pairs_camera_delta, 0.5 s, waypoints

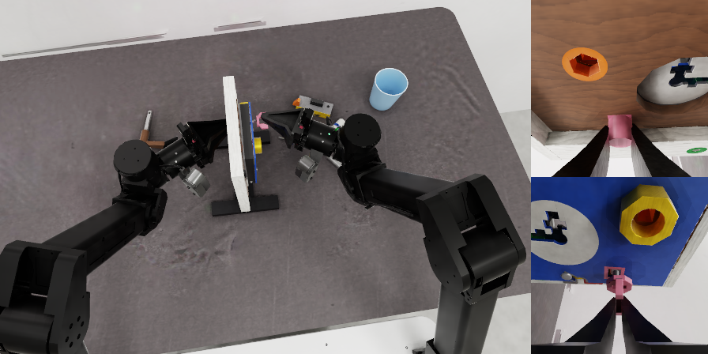R 4 -118 670, -92 -37 10, 1 -28 -96, 4. L -78 -100 667, 81 -56 19, -1 30 95, 18. Camera 747, -1 -35 -94

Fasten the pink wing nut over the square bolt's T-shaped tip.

R: position x=+0 y=+0 z=+5 rotation rx=-0.8 ry=+0.4 rz=+0.5 grip=-4 | L: position x=-1 y=+0 z=+0 rotation rx=-0.2 ry=+0.0 rz=-0.1 grip=-18
